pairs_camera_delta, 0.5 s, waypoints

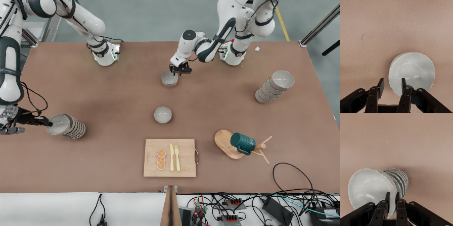R -688 64 872, 28 35 89, -96 14 24, 15. L 55 -288 1128, -14 35 92, -99 -3 -14, 41. Camera 1047, 0 -35 -94

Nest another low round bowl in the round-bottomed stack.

R: position x=+2 y=-3 z=+0 rotation rx=+0.7 ry=+0.3 rz=-0.3 grip=-14 | L: position x=-1 y=+3 z=+9 grip=+1
